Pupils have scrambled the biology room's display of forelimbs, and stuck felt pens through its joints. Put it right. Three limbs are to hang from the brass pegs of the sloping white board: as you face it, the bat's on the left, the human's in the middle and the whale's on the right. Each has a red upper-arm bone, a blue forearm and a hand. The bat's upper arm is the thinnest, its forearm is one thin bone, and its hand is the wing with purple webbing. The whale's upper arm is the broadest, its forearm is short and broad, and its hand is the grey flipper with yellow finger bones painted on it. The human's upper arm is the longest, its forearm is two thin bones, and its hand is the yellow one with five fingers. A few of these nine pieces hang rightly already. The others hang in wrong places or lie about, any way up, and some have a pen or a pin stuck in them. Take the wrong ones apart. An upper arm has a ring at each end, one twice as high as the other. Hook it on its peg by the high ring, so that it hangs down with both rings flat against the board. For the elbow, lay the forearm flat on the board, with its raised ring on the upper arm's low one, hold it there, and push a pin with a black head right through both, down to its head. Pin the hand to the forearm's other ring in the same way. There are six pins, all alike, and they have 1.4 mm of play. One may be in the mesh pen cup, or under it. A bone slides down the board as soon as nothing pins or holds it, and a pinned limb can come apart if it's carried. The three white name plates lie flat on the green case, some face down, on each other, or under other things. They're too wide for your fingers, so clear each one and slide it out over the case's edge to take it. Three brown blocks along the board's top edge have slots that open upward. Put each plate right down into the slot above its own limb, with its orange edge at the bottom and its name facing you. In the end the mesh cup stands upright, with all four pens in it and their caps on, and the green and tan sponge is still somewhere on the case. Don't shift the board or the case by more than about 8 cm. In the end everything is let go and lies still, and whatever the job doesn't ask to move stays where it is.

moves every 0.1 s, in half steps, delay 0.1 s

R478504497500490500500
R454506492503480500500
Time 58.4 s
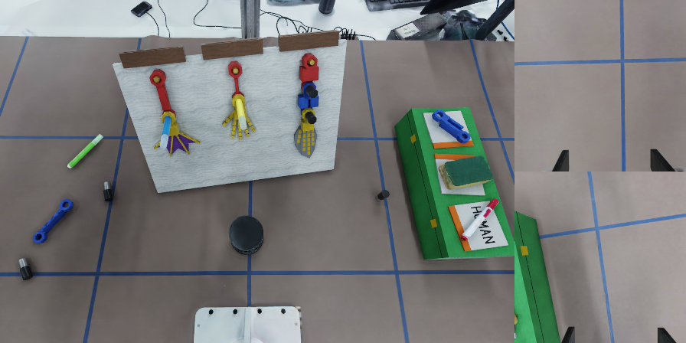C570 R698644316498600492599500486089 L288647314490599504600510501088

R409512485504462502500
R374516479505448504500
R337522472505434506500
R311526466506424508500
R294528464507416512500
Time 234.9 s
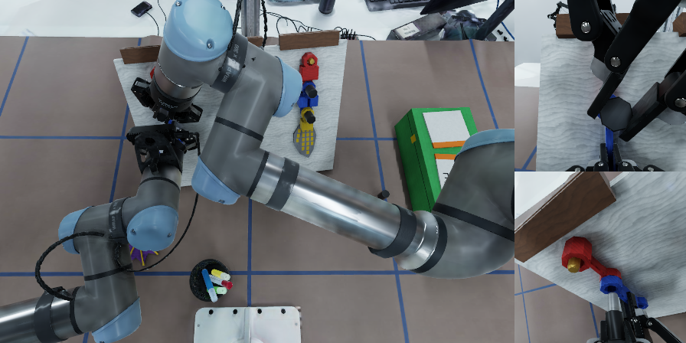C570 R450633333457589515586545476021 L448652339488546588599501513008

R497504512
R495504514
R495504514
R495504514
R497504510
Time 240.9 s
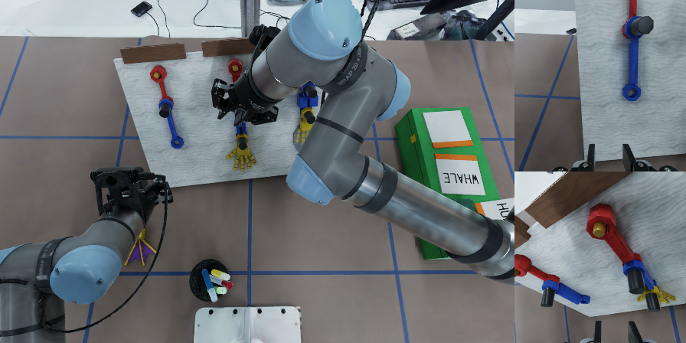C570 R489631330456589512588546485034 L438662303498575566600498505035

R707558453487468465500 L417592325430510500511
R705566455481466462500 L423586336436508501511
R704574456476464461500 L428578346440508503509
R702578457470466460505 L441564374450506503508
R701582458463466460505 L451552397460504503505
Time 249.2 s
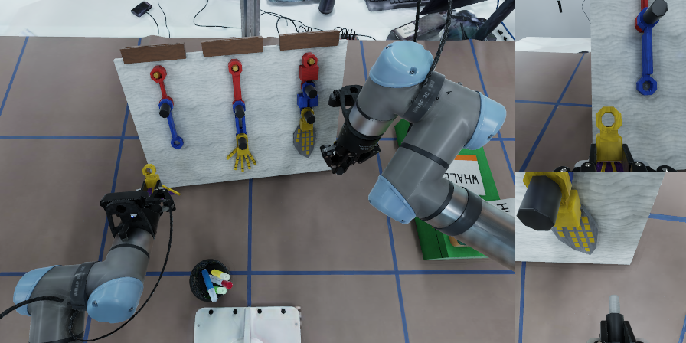C570 R548659314492599488599509511021 L436670308490553584599500512030

R297404539534570569490 L548498579530498503490
R309408535522568571490 L533502555517500502490
R321412534514564569490 L522502536508500501490
R351428528507552560490 L512500519
R378442523501542552490 L504500509
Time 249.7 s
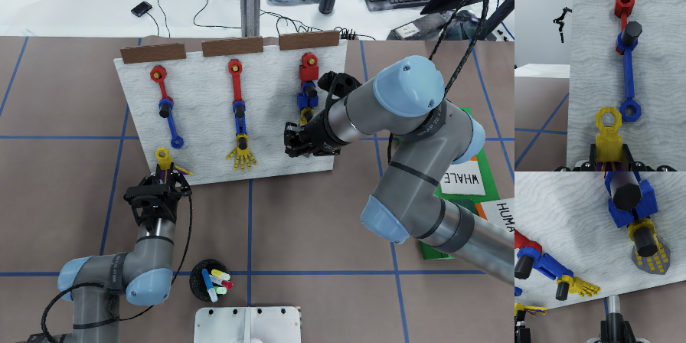C570 R519645320460591514589542482021 L443669319489538592599500512030

R418462514499528536490 L501498504
R449476508499518523490
R472488503500510513490
R487494502499504506490
R493498500
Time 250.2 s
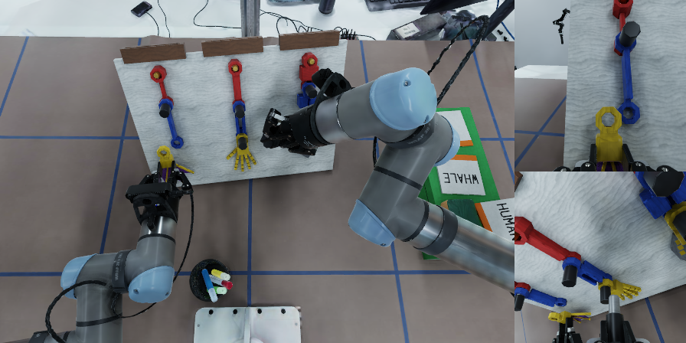C570 R507639322447582521576557470021 L443669320489537592599500512030

R496500501
hold
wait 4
R480502497501500502490 L518500507
R460502497 L537502513
R420504492501502504490 L547502520
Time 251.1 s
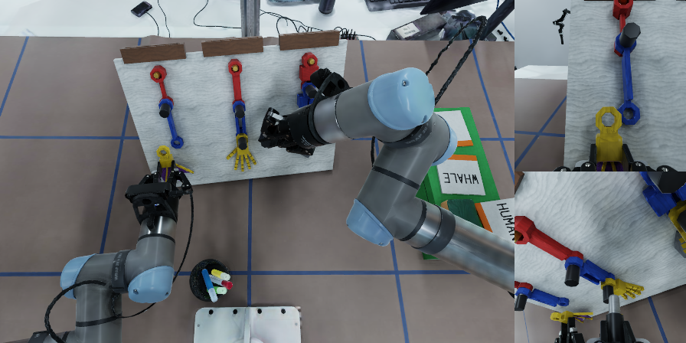C570 R505639322446582521576558469021 L443669320489537592599500512030

R387504489500504507490 L552506526
R350506487499506508490 L539506529
R325508483500506510490 L525508531
R315510483499508508490 L515508524
R312512485499508508490 L508506517
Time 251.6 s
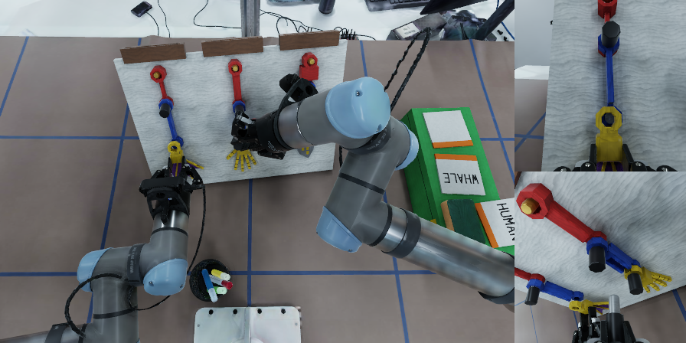C570 R488640320444580522573560468021 L449670323489537592599500512030

R334520494499508506490 L504504509
R355530503499506506490 L502504506
R390538512500504503490
R417544519
R446536518
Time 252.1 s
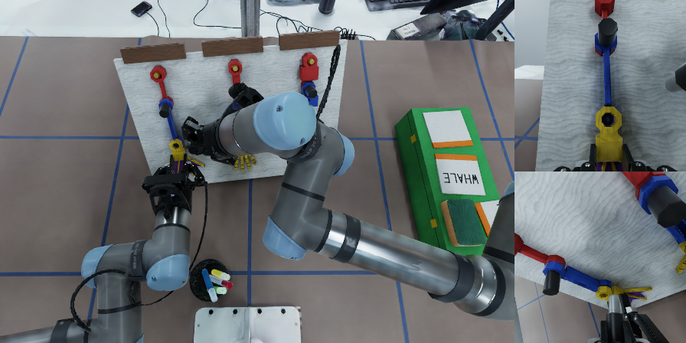C570 R464644320442578523570562465021 L450670325489537592599500512030

R468524514
R483514508
R491506504
R496502501
hold
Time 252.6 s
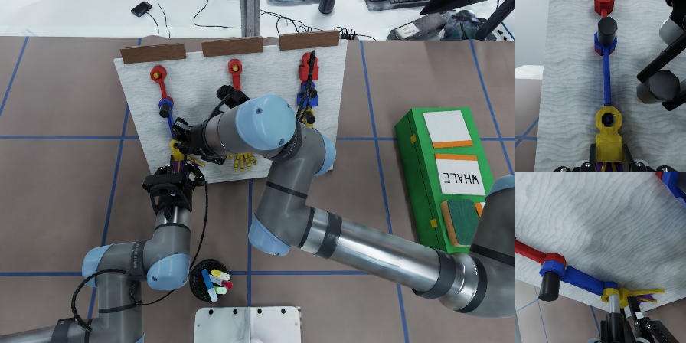C570 R459647322442578523570562465021 L450670325489537592599500512030

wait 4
R489508496500498503490
R478518491498496504490
R466528485498494504490
R458534481495492504490
R460534483495492504490
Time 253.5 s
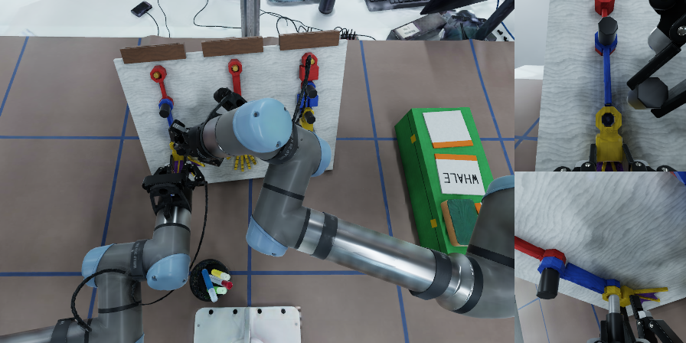C570 R457649321441577523570563466021 L450670325489537592599500512030

R463532487497494502490
R474524492
R484516495
R492508496
R496504498
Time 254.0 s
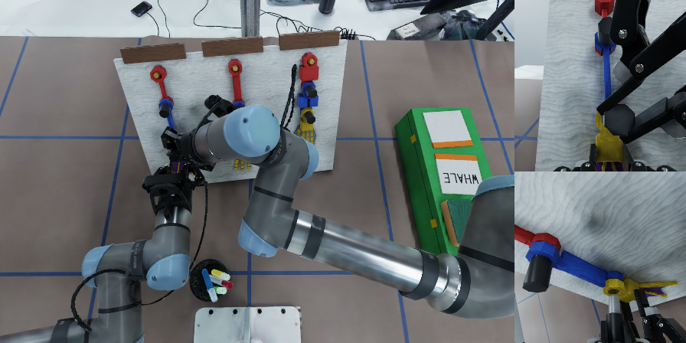C570 R452653319439577520570563466021 L450670325489537592599500512030

hold
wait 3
R502502503
R500504507
R500506510
R500508513
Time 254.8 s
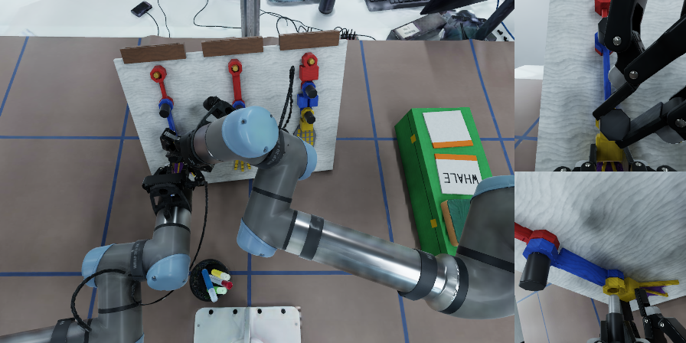C570 R451654319439577519570563467021 L450670325489537592599500512030

R501506514
R501506514
R501506514
R499506516
R500504513
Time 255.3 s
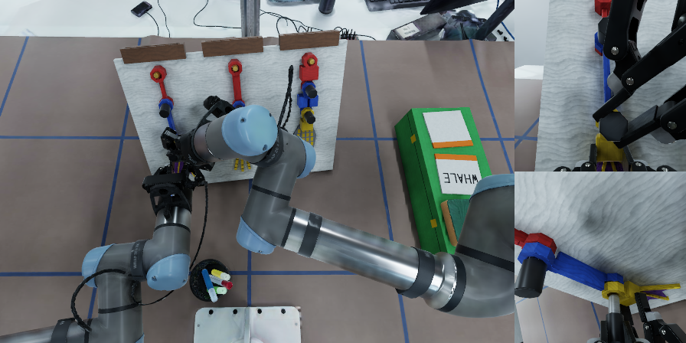C570 R451655320439577519570563467021 L450670325489537592599500512030

R501504512
R502502509
R502502506
R501500504
R502500503
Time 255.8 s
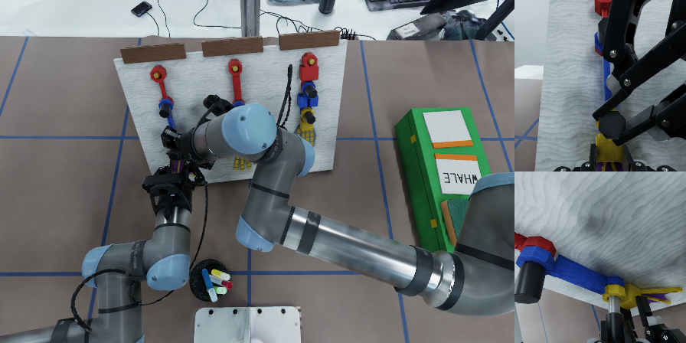C570 R451656321439577519570563467021 L450670325489537592599500512030

R502500503
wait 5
R501504504
R499510508
R498514514
R496516518
R496516521
R497518522
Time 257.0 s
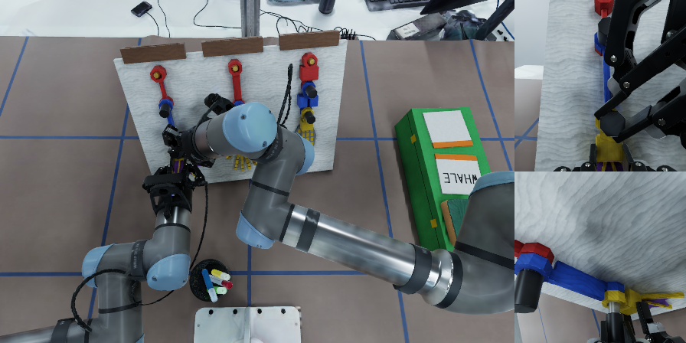C570 R451657323439577520570564467021 L450670325489537592599500512030

R498514517
R498510511
R498506507
R498504501
hold
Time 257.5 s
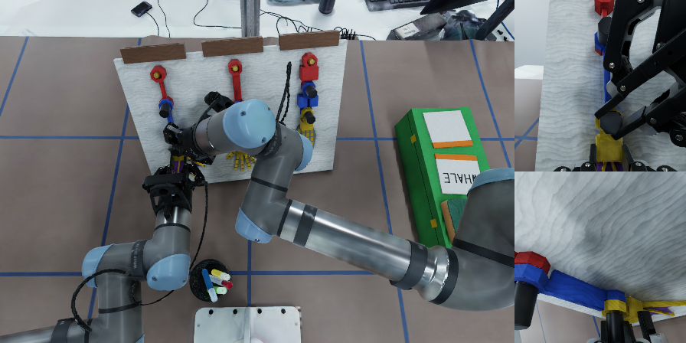C570 R451659325439577519570564467021 L450670325489537592599500512030

hold
hold
R501502502500500500514 L502498499501500502514
R501502502500500500508 L502498499501500502514
R501502502500500500508 L502498499501500502514
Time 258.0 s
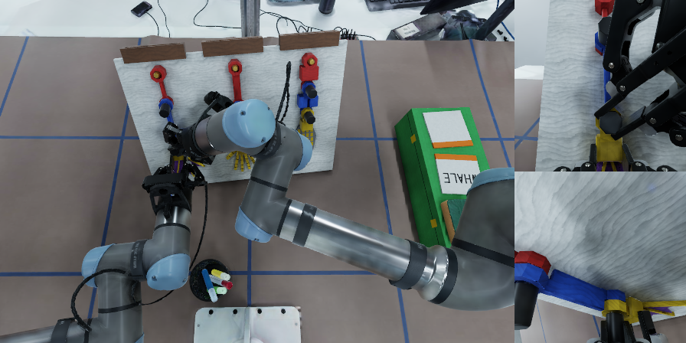C570 R450659325439577519569564467021 L450670325488537592599500512030

R501502502502500499508 L502498499502500499514
L503500498502500499513
hold
hold
hold
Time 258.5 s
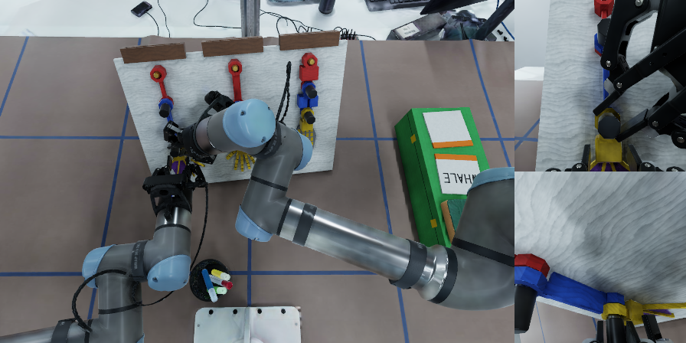C570 R451659326439577520570564467029 L450670325488537592599500512044

R499498496
R499500496
hold
hold
hold
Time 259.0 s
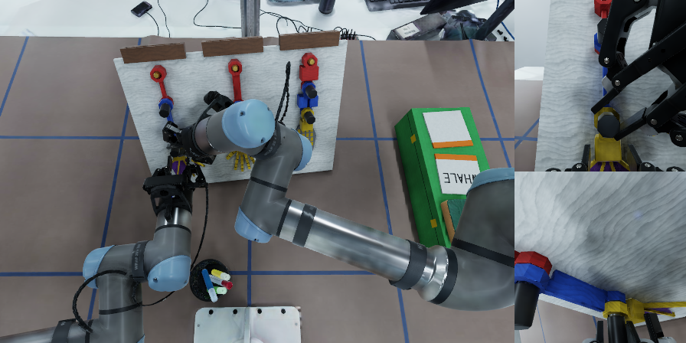C570 R451659326439577520570564467029 L450670325489536592599500512044

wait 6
R513484498 L501490482
R527468493 L503482460
R559450489502498499500 L499460436498500501500
R585436487504496499500 L495444419
R622436487512490499500 L476416418495502504500
R652440489517486500500 L458392424492504503500
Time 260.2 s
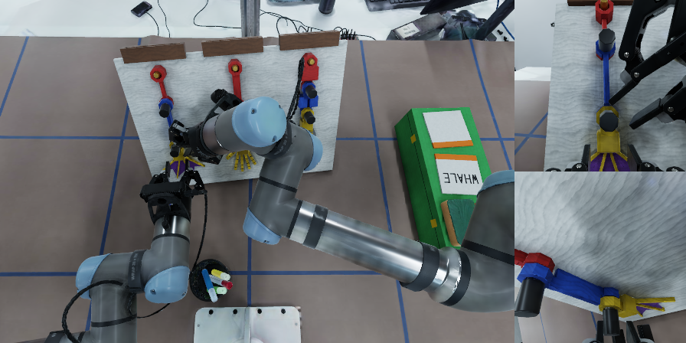C570 R456654324439577520570564468029 L450667318488537592599501512044

R676446492522484496505 L437366432491506504500
R693450491525482497505 L420346440489506506500
R703452491527482493507 L402334458491504504500
R708452492527482493507 L388328476492504503500
R711452493527482490505 L375332506497502500500
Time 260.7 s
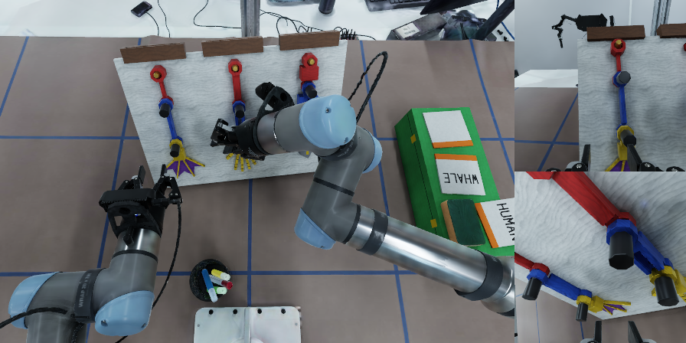C570 R483647323439576523573565481033 L441647309489541591599504510044

R713452491528482487500 L365338530500500497500
R714454493528482484505 L368354551506496495500
R715458495529482479500 L374370561510496493500
R716464499530478473505 L396396558511496494500
R717468503532476469505 L414418552511496494500
